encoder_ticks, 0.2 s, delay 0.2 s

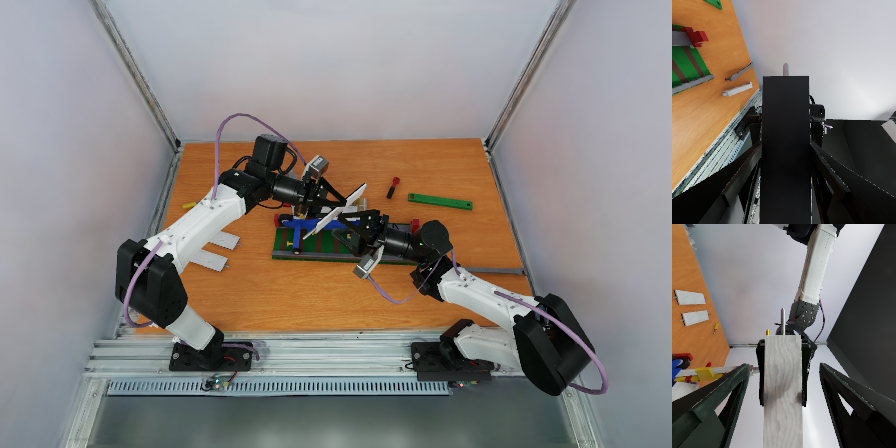R joints 36 65 27 53 -40 -85, 208 -21 309, 22 96 20, -12 -17 98, 72. L joints -28 91 79 -28 71 -46, 256 -14 313, -23 -95 -21, -14 -18 97, 45. Camera -173 -9 944, 52 0 -85, 0 -100 0
2456,2785,2353,2650,1590,1077,72,1724,3080,2945,1733,2850,1525,45

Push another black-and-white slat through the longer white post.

2495,2828,2391,2641,1640,1062,72,1724,3080,2945,1733,2848,1525,35
